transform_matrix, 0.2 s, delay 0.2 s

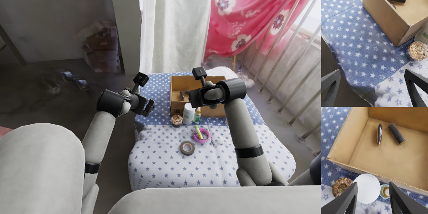R 555 -93 148, 66 17 -73, 27 -96 2, 40. L 545 118 135, 61 -41 -67, -57 -82 -2, 89. Base. Camera 65 62 597, 70 -2 -71, -2 -100 1
right matrix: 0.697 0.271 0.664 0.555 0.211 -0.962 0.172 -0.093 0.685 0.020 -0.728 0.148; gripper: 0.040
left matrix: 0.546 -0.572 0.613 0.545 -0.395 -0.820 -0.414 0.118 0.739 -0.016 -0.673 0.135; gripper: 0.089
base: 0.000 0.000 0.000

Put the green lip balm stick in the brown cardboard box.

right matrix: 0.695 0.252 0.673 0.507 0.264 -0.961 0.088 -0.104 0.669 0.116 -0.734 0.118; gripper: 0.041
left matrix: 0.546 -0.572 0.612 0.545 -0.395 -0.820 -0.414 0.118 0.739 -0.016 -0.673 0.135
